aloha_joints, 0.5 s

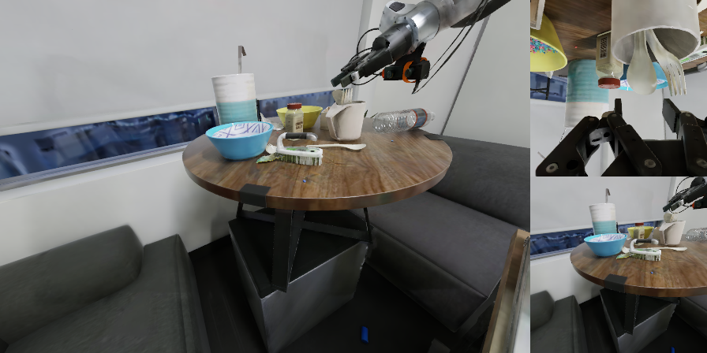R joints 35 -30 -47 -142 47 132 -102, 507 27 155, 43 75 -51, -87 49 -1, 51. Camera 184 489 168, 74 -47 -47, -57 -82 -7
[0.609, -0.530, -0.824, -2.473, 0.827, 2.298, -1.779, 0.57]

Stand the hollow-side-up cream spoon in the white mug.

[0.510, -0.559, -0.685, -2.449, 0.737, 2.270, -1.607, 0.58]
